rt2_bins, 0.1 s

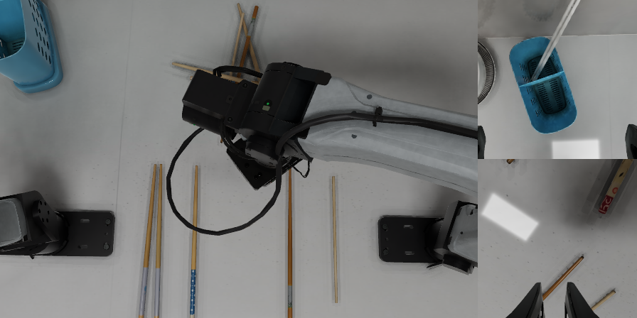R 111 -32 83, -1 -2 -100, 61 -79 1, 18. L 278 352 294, 45 -2 -89, -2 -100 1, 98. Camera -2 6 712, 18 1 -98, 2 -100 -1

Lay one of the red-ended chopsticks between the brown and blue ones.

0 137 130 128 129 127 136 209 128 128 128 128 128 128 0
